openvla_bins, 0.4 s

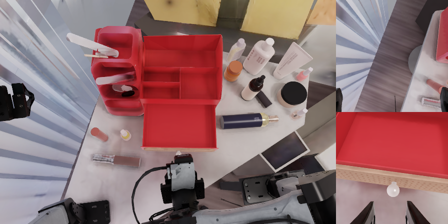R 29 143 646, -8 -58 81, 99 -14 0, 31. L -355 -28 532, -5 -19 98, 99 -10 4, 98. Camera 798, 0 -28 -96

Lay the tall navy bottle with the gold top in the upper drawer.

149 111 109 99 123 166 82 128 128 128 128 128 128 255
